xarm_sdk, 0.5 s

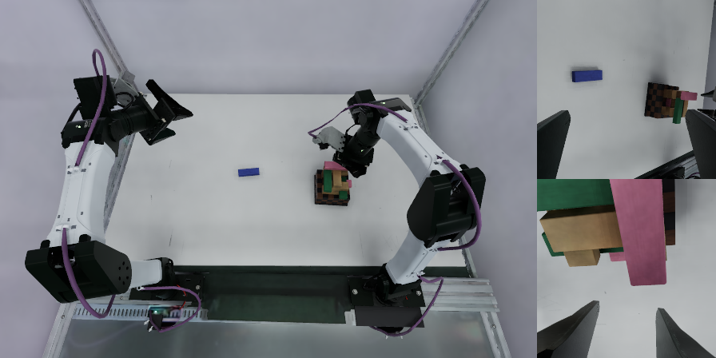R 335 -233 136, 5 16 -99, 97 -25 1, 46. L 366 264 299, 75 -42 -51, 11 -68 72, 92. Camera -103 13 852, 48 2 -88, 2 -100 -1
right.set_servo_cartesian([334.6, -232.8, 136.1, 179.3, -9.8, 75.4])
right.set_gripper_position(429)
left.set_servo_cartesian([366.3, 264.2, 298.9, 125.4, -27.8, 42.3])
left.set_gripper_position(850)

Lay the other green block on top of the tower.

right.set_servo_cartesian([315.0, -223.2, 145.5, 172.6, -22.2, 52.9])
right.set_gripper_position(588)
left.set_servo_cartesian([366.3, 264.2, 299.0, 125.4, -27.9, 42.3])
